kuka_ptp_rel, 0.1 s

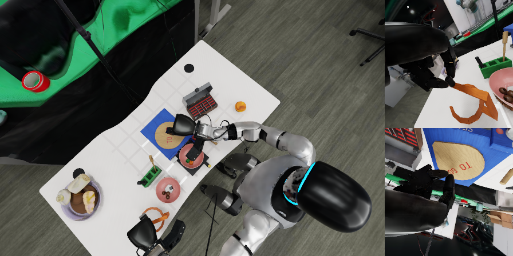R joints -52 -9 48 29 -51 25 2, 414 37 168, 33 14 -93, 75 56 35, 0, tips -7 85 123, 3 94 121, -44 51 62. L joints -65 91 -117 35 4 -27 40, 267 395 170, 9 21 -97, -87 50 3, 14, tips -14 -77 124, -12 -100 123, -52 -48 59. Camera 248 129 950, 15 -19 -97, -80 -61 0

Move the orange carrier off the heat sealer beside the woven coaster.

R: PTP_REL {A1 -0.42, A2 0.96, A3 0.20, A4 1.43, A5 -0.24, A6 0.08, A7 -0.46}
L: PTP_REL {A1 1.62, A2 -1.28, A3 -0.12, A4 0.82, A5 -0.59, A6 0.62, A7 1.26}
L: GRIP(0.0)
